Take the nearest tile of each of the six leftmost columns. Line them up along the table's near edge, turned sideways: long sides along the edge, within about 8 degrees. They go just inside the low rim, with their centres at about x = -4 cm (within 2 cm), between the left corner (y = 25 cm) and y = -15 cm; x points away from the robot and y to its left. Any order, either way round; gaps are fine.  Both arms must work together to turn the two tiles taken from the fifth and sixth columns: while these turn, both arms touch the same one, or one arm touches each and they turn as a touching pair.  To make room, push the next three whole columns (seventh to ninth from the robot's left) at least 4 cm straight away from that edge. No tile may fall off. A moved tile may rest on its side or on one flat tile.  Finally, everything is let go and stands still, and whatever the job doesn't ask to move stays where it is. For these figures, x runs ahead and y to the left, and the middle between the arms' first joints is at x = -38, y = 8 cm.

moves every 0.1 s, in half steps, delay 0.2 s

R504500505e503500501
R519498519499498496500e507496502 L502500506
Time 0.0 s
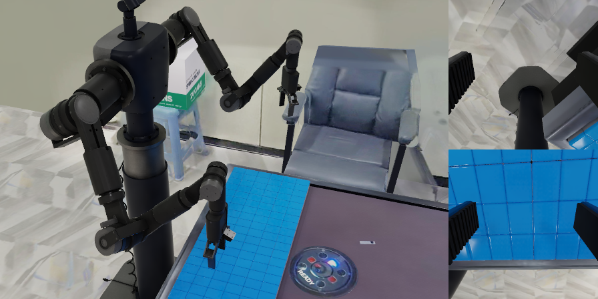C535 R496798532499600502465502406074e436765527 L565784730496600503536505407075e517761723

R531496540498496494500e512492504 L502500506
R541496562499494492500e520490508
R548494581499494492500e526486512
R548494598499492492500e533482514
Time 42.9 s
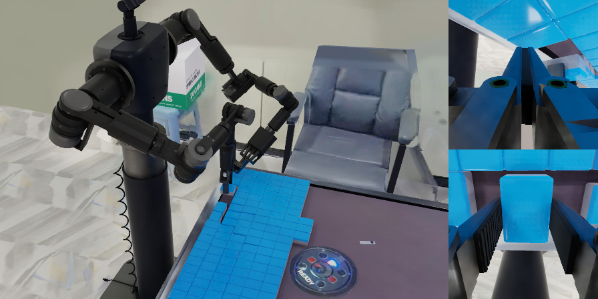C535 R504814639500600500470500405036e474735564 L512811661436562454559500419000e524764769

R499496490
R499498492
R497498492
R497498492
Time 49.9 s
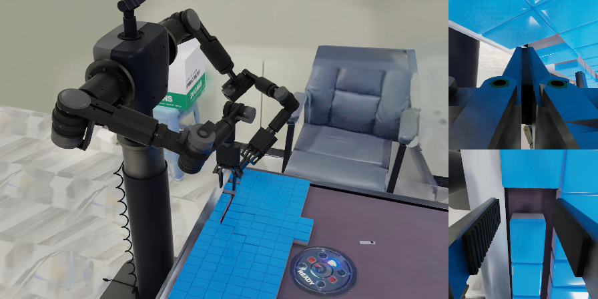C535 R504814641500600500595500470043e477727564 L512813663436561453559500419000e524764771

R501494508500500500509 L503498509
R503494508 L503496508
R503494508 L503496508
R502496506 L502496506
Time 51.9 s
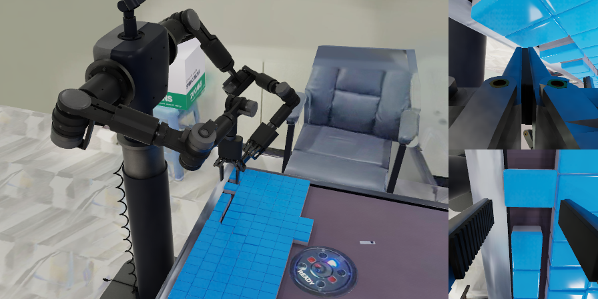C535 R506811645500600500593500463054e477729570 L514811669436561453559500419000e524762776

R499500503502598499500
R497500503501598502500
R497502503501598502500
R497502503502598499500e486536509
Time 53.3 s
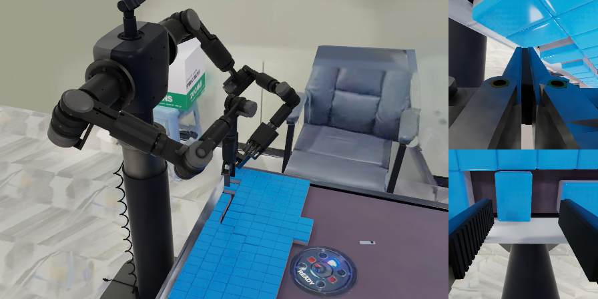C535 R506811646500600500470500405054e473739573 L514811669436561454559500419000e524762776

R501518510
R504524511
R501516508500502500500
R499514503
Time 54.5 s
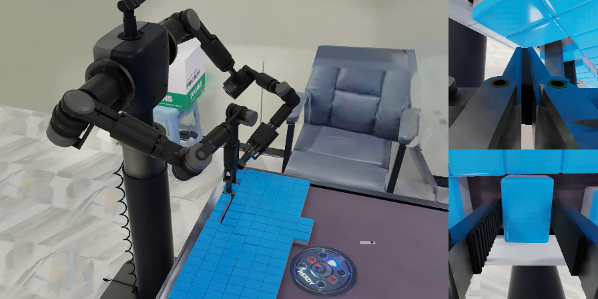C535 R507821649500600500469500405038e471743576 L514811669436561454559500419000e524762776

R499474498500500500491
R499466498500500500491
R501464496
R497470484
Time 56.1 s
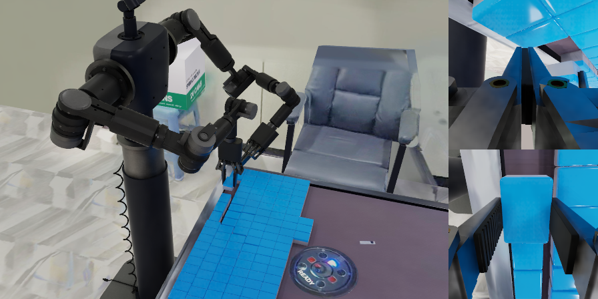C535 R506812644500600500595500468035e477730569 L514811669436561454559500419000e524762776

hold
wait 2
R496510499 L498504494
R489522500 L497510491
R491516499 L495508493
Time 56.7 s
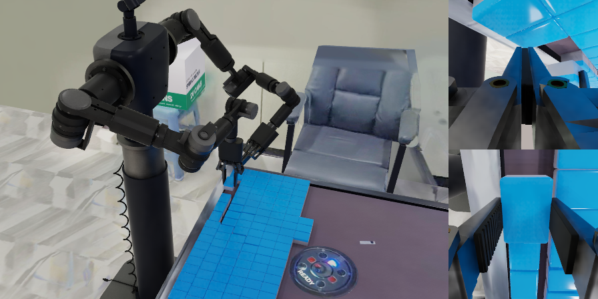C535 R506813644500600500595500470035e477729569 L514811669436561454559500419000e524762776

R497514497 L495508493
R500518494 L496512489
R498518494 L495514487
R498518494 L493514487
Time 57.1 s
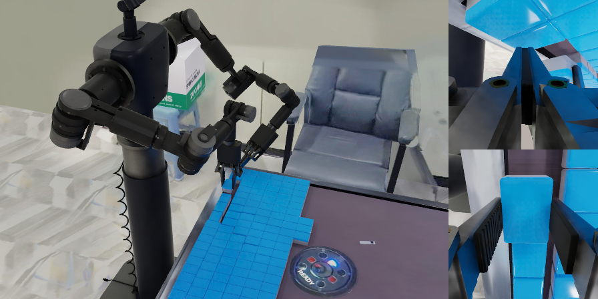C535 R505816644500600501595500470035e476731568 L514812668436562453559500419000e524762775

R504512494 L495514491
R510506492 L499514496
R505508496 L497506492
R497512499e492518503 L495498485
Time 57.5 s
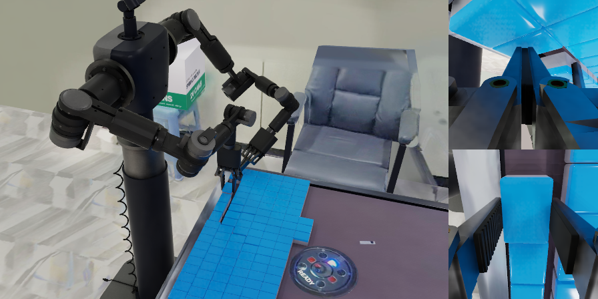C535 R505819643500600501595501470036e476733568 L513815666436562453559500419000e524763773

R496510499500500500509e492518503 L493500481
R492508503 L494500477
R496502501500500500514 L494500477
R500500500500500500507 L500500500
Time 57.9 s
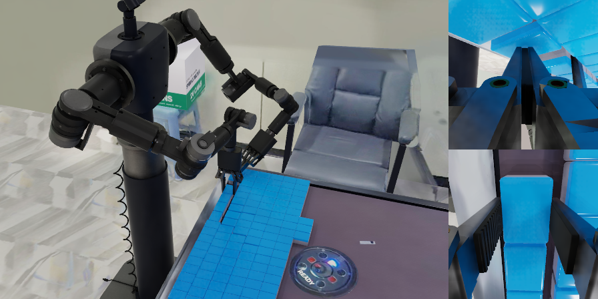C535 R505821643500600501595500470036e475735568 L512815662436561453559500419000e524764771

L500500500
L504506499
hold
hold
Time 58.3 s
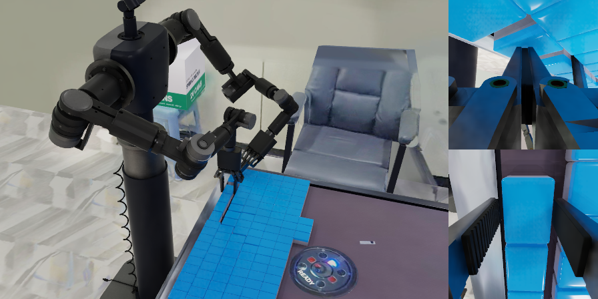C535 R505821643500600501596500470044e475735568 L512815661436561453559500419000e524764770

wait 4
R498478501 L497488492
R496454501 L495476485
R489444464 L500458487499500498540
R480442426 L505446490499500498540
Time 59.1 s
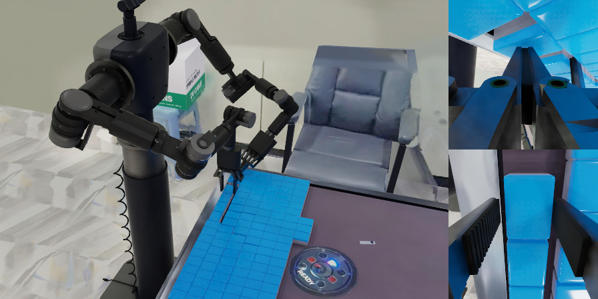C535 R504819643500600500595500470043e475734566 L511814661436561454559501419000e524764769

R479442406499500498517 L511440494500500500540
R480442407499502498517 L513442495500500500522
R479440406500502500512 L515440495499500498509
R479440406 L513440495
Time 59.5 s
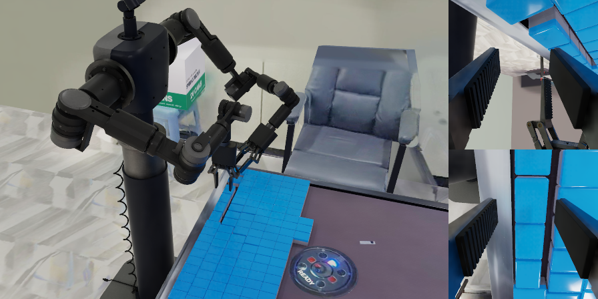C535 R499806629500600501596500471052e474729553 L512804658436561454559501419043e527760767

R490466442 L509466497
R501492480 L506492498
hold
hold
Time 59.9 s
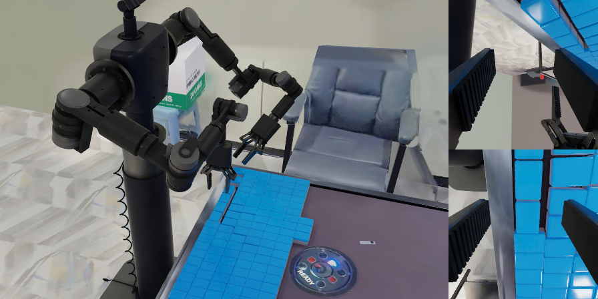C535 R496797614499600500595501470058e471723539 L514794657436562453559500419047e531757766

hold
L497500497499502498500e504496494
L488502491501510491500e512486485
L479506484502520482500e523470470
L473506478501528474500e534456458
L469510479501534468500e538442450
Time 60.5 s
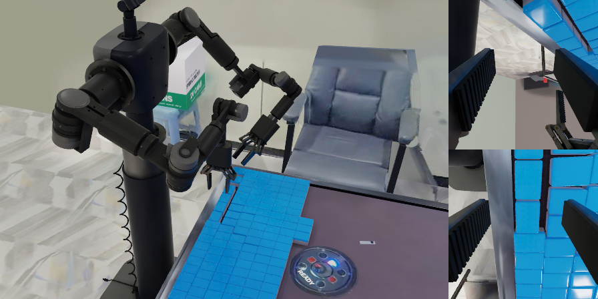C535 R496797614499600500595501470058e471723539 L513795657437565457555498417047e532754764

L467518486504540463500e540432445
L474522492504544458500e539420437
L483526500505546456500e536412434
L495530510507546455500e530408436
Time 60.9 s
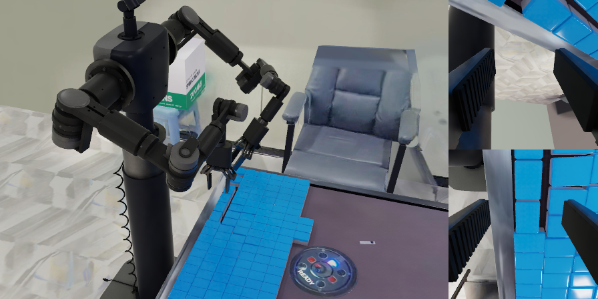C535 R496797614499600500595501470058e471723539 L506799654446580474530489405047e539744754

L502530516509546459500e529394439
L504528518507542466500e539356450
L509528520506536470500e556308461
L514524521508530474500e572266470
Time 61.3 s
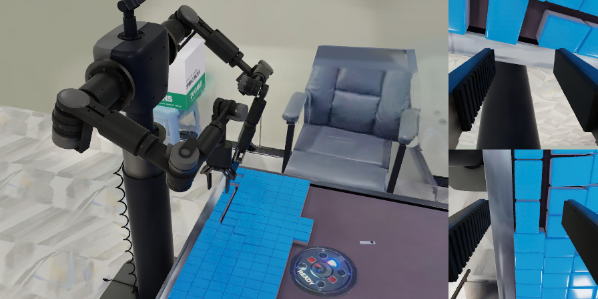C535 R496797614499600500595501470058e471723539 L508805657471595494493491401047e539741741

L512516517506522481500e589228477
L505508509503512490500e604204488
L499504503e615190495
Le621184499
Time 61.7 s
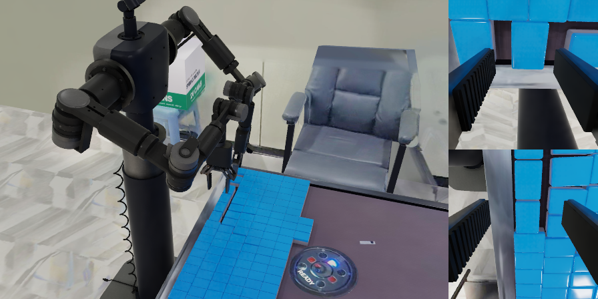C535 R496797614499600500595501470058e471723539 L512810661488599503472500404047e532750734

Le621182499
Le621184499
Le621184499
L497510497
L494518494
L491522493500502500500e461544486
L492522494e457550486
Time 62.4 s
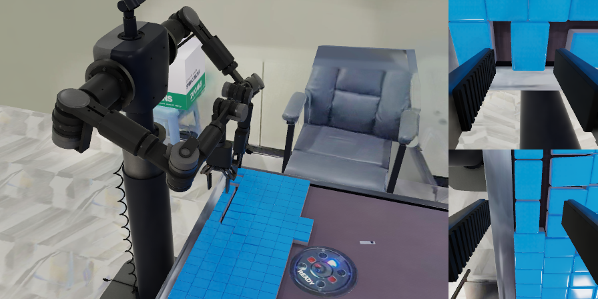C535 R496797614499600500595501470058e471723539 L512811661489599503471500404047e530752734

L484522491
L489522493
L498522501e466536495
L503522508e459544498
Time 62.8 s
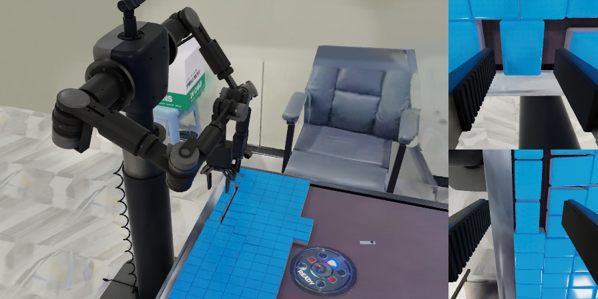C535 R496797614499600500595501470058e471723539 L510815659489599503470500405047e524760732

L492522503
L496518501
L500514500500502500493e468526492
L501512502500502500493e460530489
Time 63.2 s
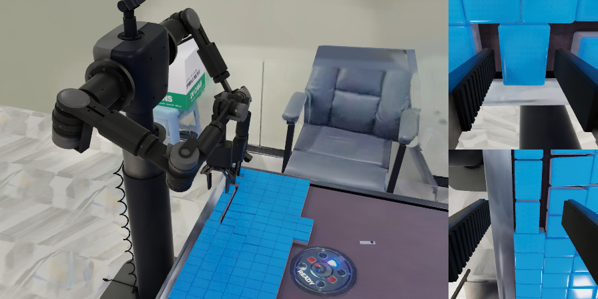C535 R496797614499600500595501470058e471723539 L510819660489599503470499405047e518765732

L491508499499498503479
L496502499501500502485
L499484496500500500490
L500468494500500500491e484502474
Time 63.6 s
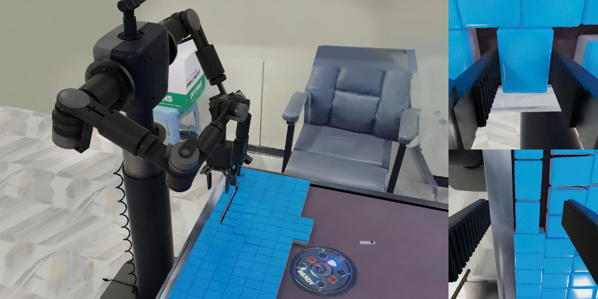C535 R496797614499600500595501470058e471723539 L511821660489599503469499405036e514769731

L498464494501500497491e482502468
L493464492502500493490
L498468488508502482490
L501472480513502472490
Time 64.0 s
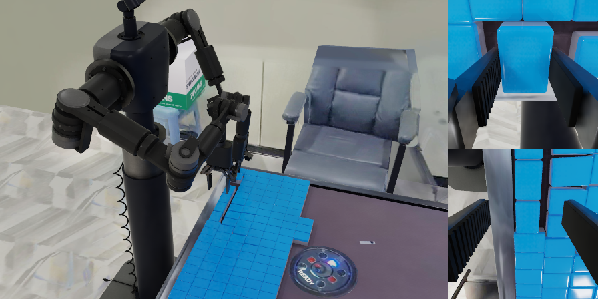C535 R496797614499600500595501470058e471723539 L510816660490599505470502405035e512769726

L498482484508548487490
L497494492505590507490e527476497
L508498504503596509490e526482508
L504500501503596509490
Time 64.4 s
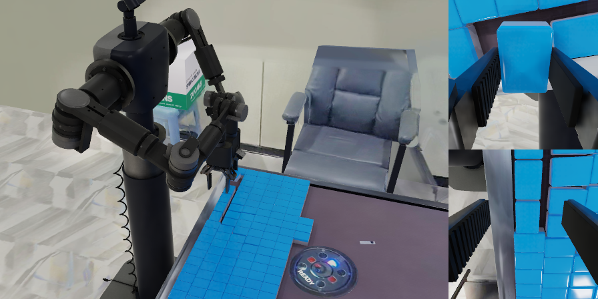C535 R496797614499600500595501470058e471723539 L509811657502599510446510417035e513764718

L505500502503596509490
L503498501503596509490e496504499
L503500501504594511490e490508497
L497502499505596513490
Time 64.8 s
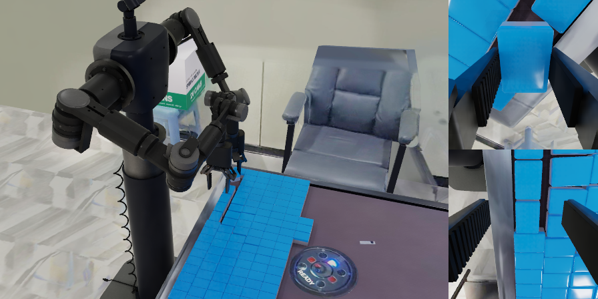C535 R496797614499600500595501470058e471723539 L510811657504599511403506478035e517761719

L500500500502552506490
L503498503500508500490e494506500
Le491508499
hold
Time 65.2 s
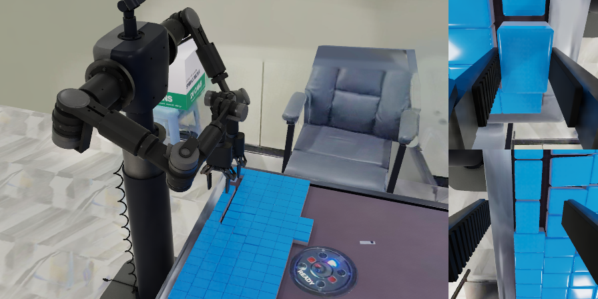C535 R496797614499600500595501470058e471723539 L510811657504599511405500530035e517761719

hold
hold
L498510501
L494518502
L492520503e468530501
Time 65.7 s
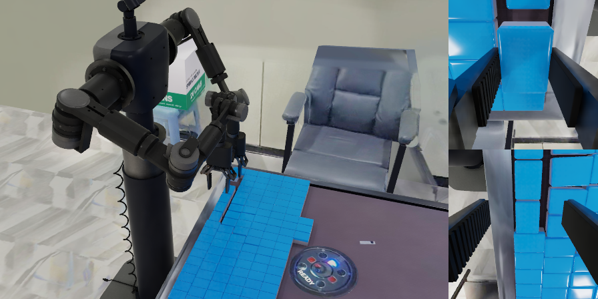C535 R496797614499600500595501470058e471723539 L511811657504599512404500530035e515762720

L492518503e461534497
L489518500
L492518496
L497518497
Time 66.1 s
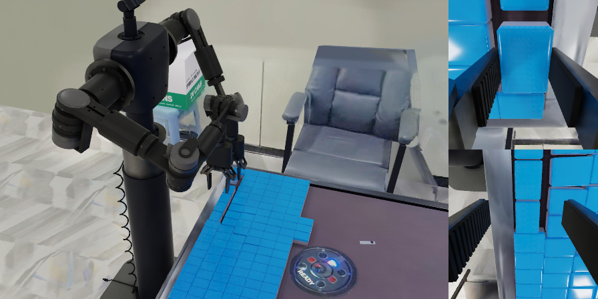C535 R496797614499600500595501470058e471723539 L510815658504599511405500530035e511766720

L497518497e471520496
L504512494e468520492
L506508492
L503506497
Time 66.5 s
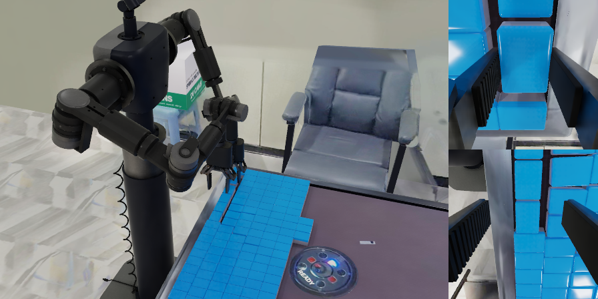C535 R496797614499600500595501470058e471723539 L510818657504599511405501530035e508769720

L496508501
L496508501500500500509e478514497
L496506501e475516496
L491504499500498500514
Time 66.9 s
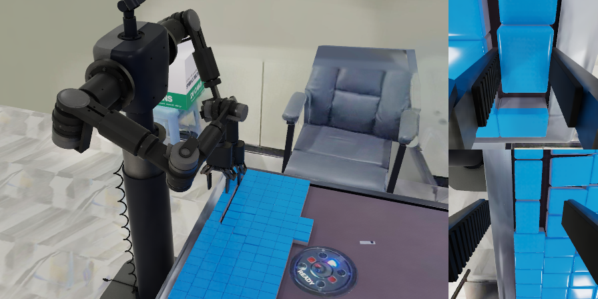C535 R496797614499600500595501470058e471723539 L510820656504599511405501530035e506770719

L497502499500500500507
L497476497
L499454496
L506456511494498508500
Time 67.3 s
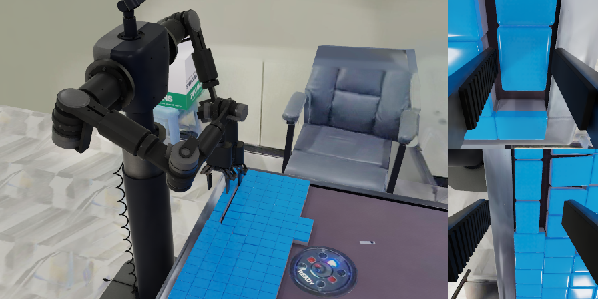C535 R496797614499600500595501470058e471723539 L509820657504599512404500529044e503771719

L514466527489498517500
L519470540490498520512
L517470541490498519512
L510484522496452508509
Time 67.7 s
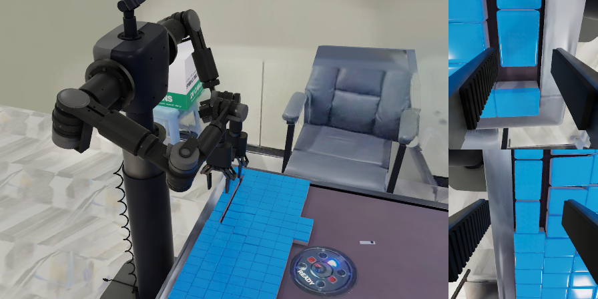C535 R496797614499600500595501470058e471723539 L510812660495600507405493530045e504771719

L505496507508408499500
L493500498510404499500e481506488
L492500494510404499500e492502494
L501502504511402496500
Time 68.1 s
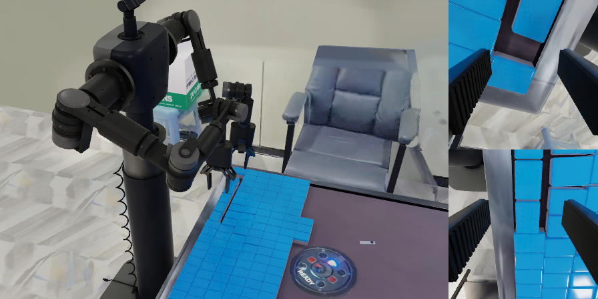C535 R496797614499600500595501470058e471723539 L513808665490599503401490494053e502773721

L498502501511402496500
L492500496510404499500e480504486
L494500496510402499500e494500494
L501500502506448498500
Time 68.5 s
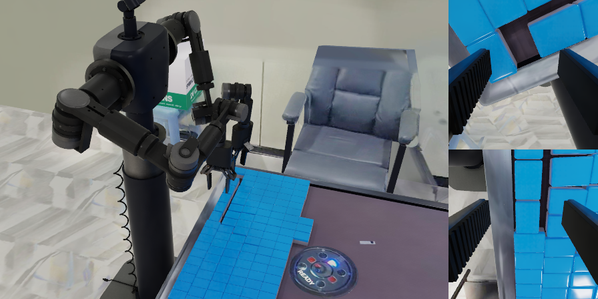C535 R496797614499600500595501470058e471723539 L512808664489599503441496419053e496775718

L496500499501492502500
hold
hold
hold
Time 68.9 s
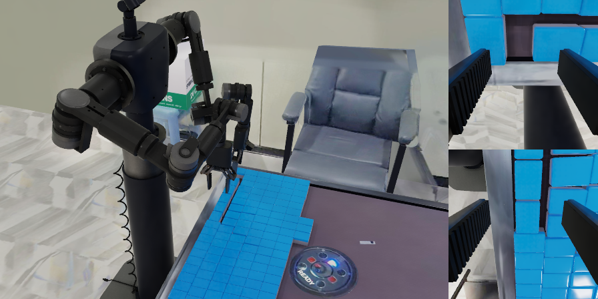C535 R496797614499600500595501470058e471723539 L512808664489599503471500404053e495775717

hold
L503508509
L506514517
L504508511e528500530
L505512515e536500540
L514516522
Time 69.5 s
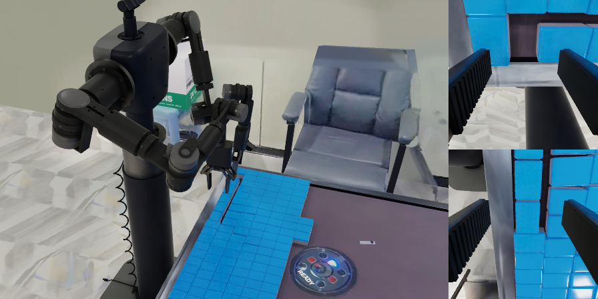C535 R496797614499600500595501470058e471723539 L512810666487599503471500404053e496776719

L508510516
L505510515
L509516518e524500538
L505512513e528498537
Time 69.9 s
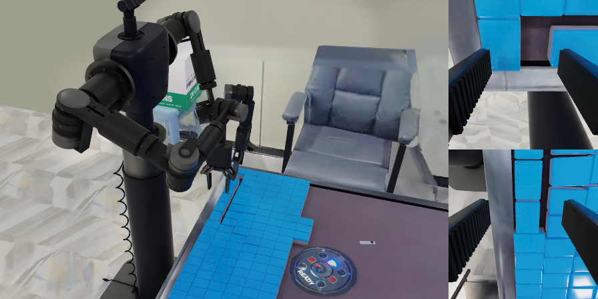C535 R496797614499600500595501470058e471723539 L513812669488599503471500404053e500776725

L509510518
L509514520
L505510515
L500514506
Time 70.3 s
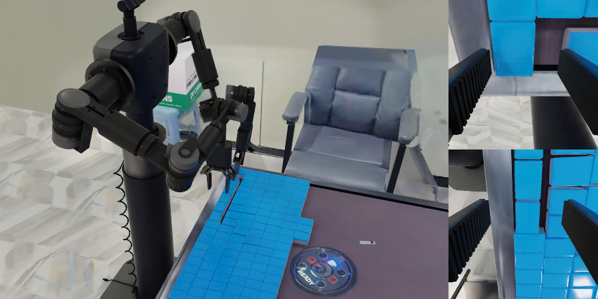C535 R496797614499600500595501470058e471723539 L515815672488599503471500404053e503777731

L498520501e509500520
L499520503e512500521
L504518505
L501512502499500498487
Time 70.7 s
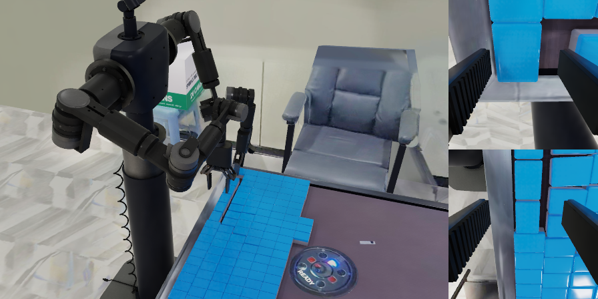C535 R496797614499600500595501470058e471723539 L514818673488599502471499404053e504777734

L501508502499500498487
L501506502500500500475
L500504500501500502486
L499488498500500500490
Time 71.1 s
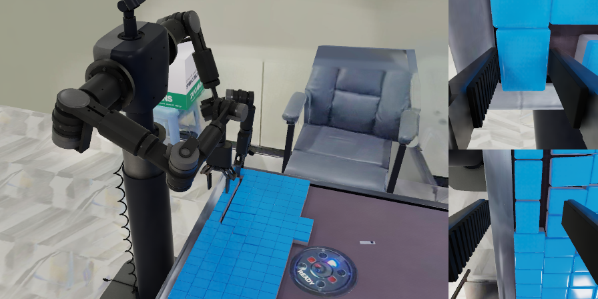C535 R496797614499600500595501470058e471723539 L515820673489599503471499404037e504778736

L501472496500500500491
L500464494501500497491
L502462493504500492490
L498466484510502480490
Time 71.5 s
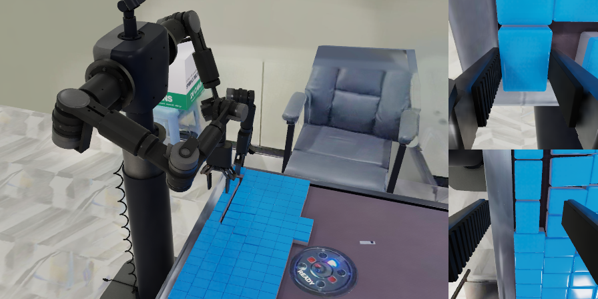C535 R496797614499600500595501470058e471723539 L515818674488599504471501404035e505777734

L495472474513502472490e505478447
L493484479508548487490e531470478
L497494492504592505490
L508498504503598509490
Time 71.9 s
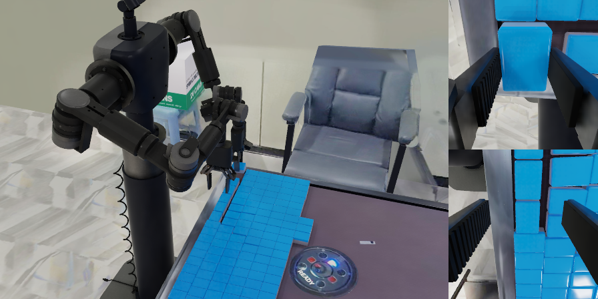C535 R496797614499600500595501470058e471723539 L514811670502599510464510407035e507773727

L508498504503598509490
L510498503505598509490e536472513
L510498503505598509490e526478508
L503500501504598511490
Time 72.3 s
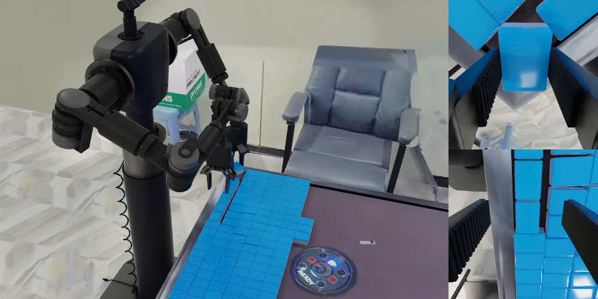C535 R496797614499600500595501470058e471723539 L513811669503599511409507459035e517766730

L505498502503596509490
L507498502501550504490e496504501
L500500500500508500490e491508499
hold
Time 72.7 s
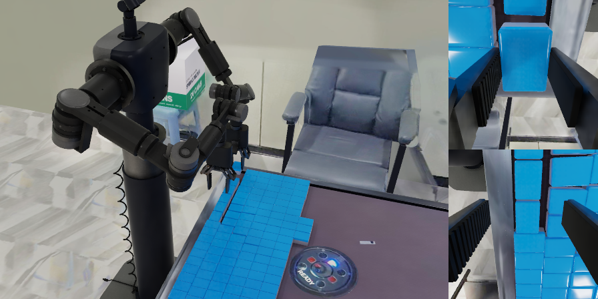C535 R496797614499600500595501470058e471723539 L514811669504599511404501528035e522762731

hold
hold
L498508501
L494516502
L492518503e465534498
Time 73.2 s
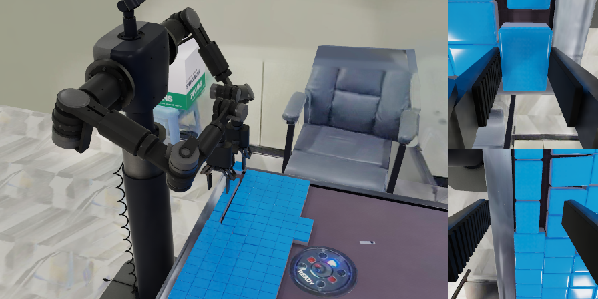C535 R496797614499600500595501470058e471723539 L515811670504599511404501529035e521763731

L491518503e456540495
L486520497
L492520496
L497518497e466526495
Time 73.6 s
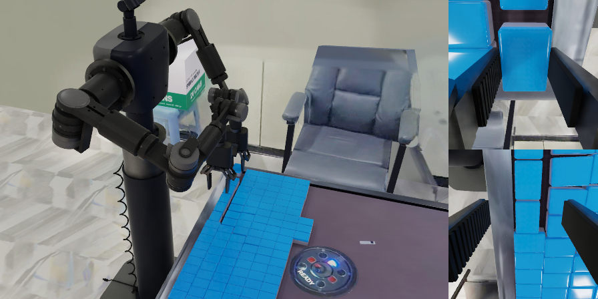C535 R496797614499600500595501470058e471723539 L514814670505599512404501529035e516767731

L499518496e459530491
L497514492
L508508493
L505508496e478512493
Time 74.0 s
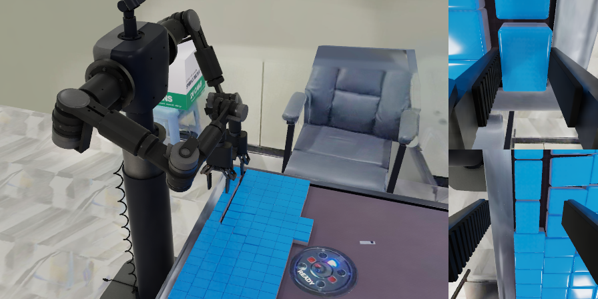C535 R496797614499600500595501470058e471723539 L513818669505599511404501530035e510772730

L498510501e468520494
L491510499499500503509
L494506500
L498502501500500500514
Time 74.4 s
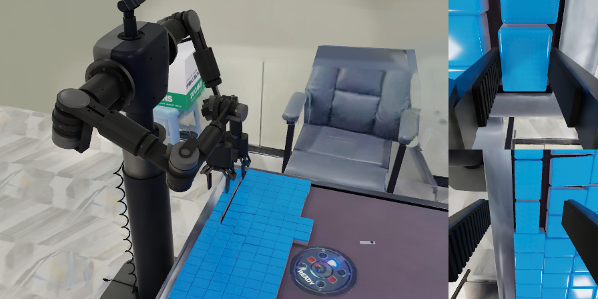C535 R496797614499600500595501470058e471723539 L514820669505599511404501530035e507774730

L498502501500500500507e476512492
L499478498e477506478
L494454494
L522440486
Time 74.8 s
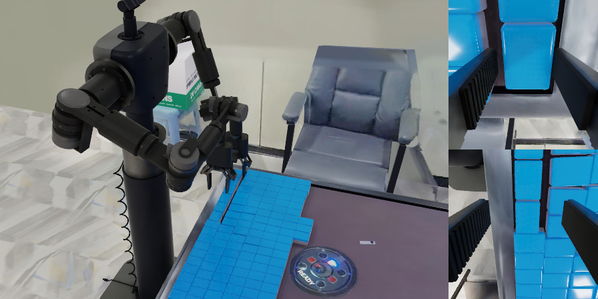C535 R496797614499600500595501470058e471723539 L514820669504599512405501530044e505775729

L548436481
L558434479499498498516
L558434479499498498517
L535460485500500500513e536462487
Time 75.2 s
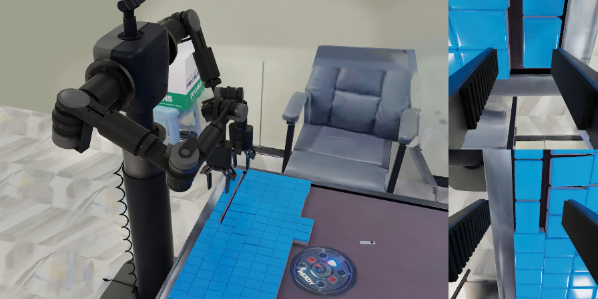C535 R496797614499600500595501470058e471723539 L519808667503599511404500530045e507770723

L511486494e520484501
L505498502
hold
hold
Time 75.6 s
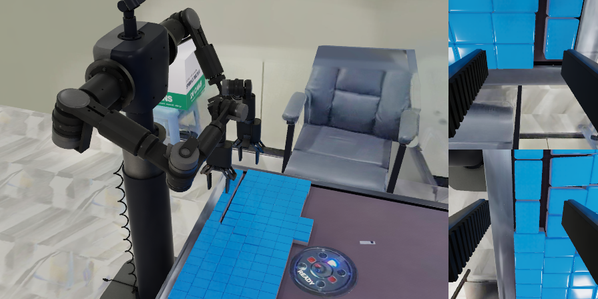C535 R496797614499600500595501470058e471723539 L525801664503599511405500530058e513764719

hold
hold
hold
hold
